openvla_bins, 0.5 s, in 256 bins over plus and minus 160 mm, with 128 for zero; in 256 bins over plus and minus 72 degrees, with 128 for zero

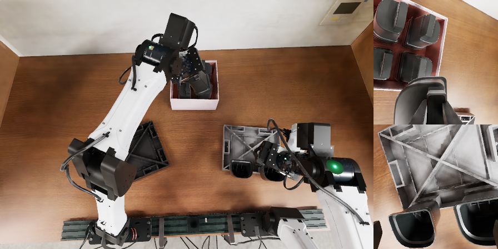R 259 107 643, -17 9 98, 90 42 12, 95. L 23 -175 649, 37 -14 92, 85 -34 -39, 11. Camera 794, -1 -37 -93

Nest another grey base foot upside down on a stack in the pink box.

139 150 142 118 133 110 255 125 135 173 133 98 151 0
